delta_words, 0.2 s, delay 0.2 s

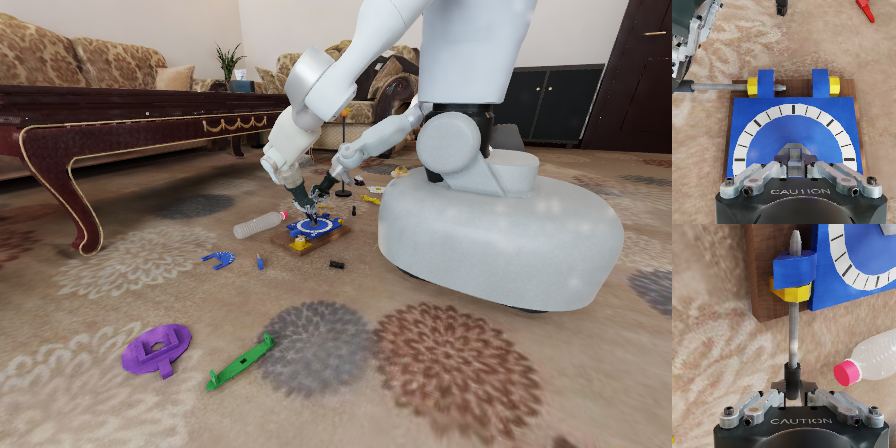R -128 429 1132, -64 77 0, -59 -49 -64, 16. L -82 415 960, 30 89 34, 75 0 -67, 14. Camera 474, 0 41 91, 100 0 0

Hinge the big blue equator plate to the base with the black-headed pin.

R right 2 up 1 tipaway 0 close 16 L close 14
